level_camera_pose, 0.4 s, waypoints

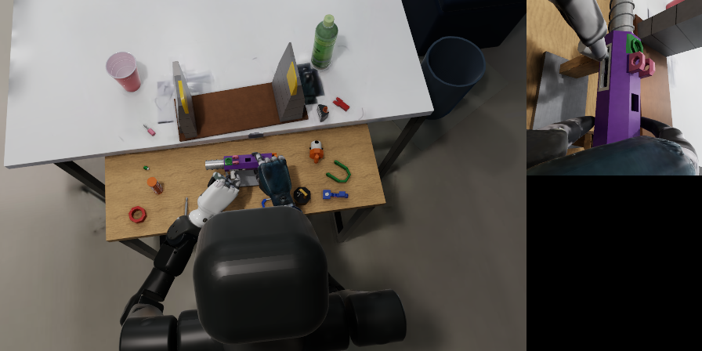R -39 1158 436, -61 57 55, -9 -74 66, 40, tips -20 92 158, -25 153 172, -25 101 110, -42 106 103, -57 111 98. L -98 1157 402, 25 41 88, 78 -62 7, 14, tips 7 97 163, 3 128 176, 26 102 112, 42 102 104, 58 110 101. Camera 1219, -1 95 33, 100 1 0
R490789359439557555491426566040t500500500i500500500m500500500r500500500l500500500 L475789350525541588578438507014t500500500i500500500m500500500r500500500l500500500

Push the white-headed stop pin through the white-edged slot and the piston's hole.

R490790358438557554489426566000 L475789352525540588578438506000
